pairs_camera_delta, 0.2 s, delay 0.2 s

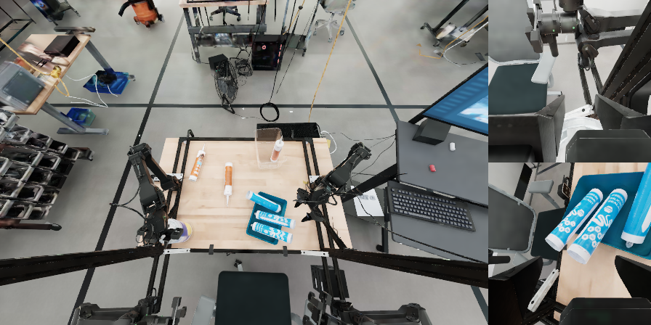R 273 249 793, -48 75 46, -11 -57 81, 79. L -365 370 712, -8 98 20, -99 -9 5, 32. Camera 1031, -1 -42 -91

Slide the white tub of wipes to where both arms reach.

R: position x=+0 y=+0 z=+0 rotation rx=+0.0 ry=+0.1 rz=+0.1 grip=+1 | L: position x=-1 y=+17 z=+16 rotation rx=-0.2 ry=-0.1 rz=+0.2 grip=-1
